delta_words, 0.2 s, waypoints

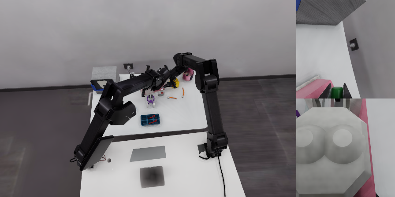R 73 890 572, -68 70 -20, -29 -1 96, 60. L -63 785 531, -51 63 59, 20 -58 79, 11. Camera 931, -1 89 46, 100 2 0

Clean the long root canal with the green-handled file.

R tipaway 0 close 41 L left 4 up 3 away 1 tipaway 3 tipright 6 close 11
